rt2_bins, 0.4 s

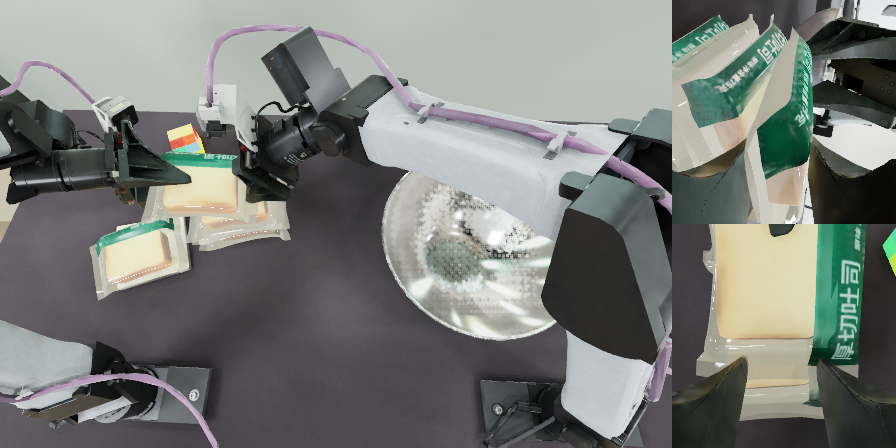R 306 155 125, -13 85 -51, 99 14 -1, 51. L 297 254 135, 32 -90 -31, 4 -31 95, 35. Camera 55 0 561, 39 4 -92, 4 -100 -2

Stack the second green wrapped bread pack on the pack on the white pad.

0 130 108 139 129 137 118 107 124 138 156 128 131 132 163
